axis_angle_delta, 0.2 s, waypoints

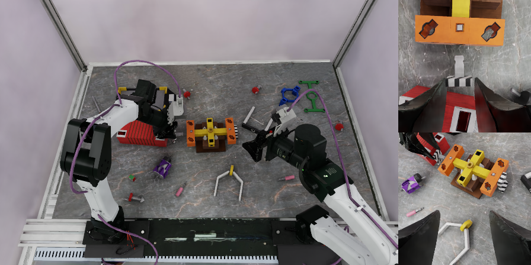R 232 -133 213, 70 64 -32, 57 -77 -28, 60. L 348 130 70, 8 -69 -71, -99 -12 1, 31. Camera -172 6 956, 50 3 -86, 1 -100 -3

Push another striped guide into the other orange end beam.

right position: 0.0 0.0 0.0; gripper: 6.0
left position: 0.0 -0.9 -0.1; rotation: -0.67 -0.03 -0.74 0.4; gripper: 1.8
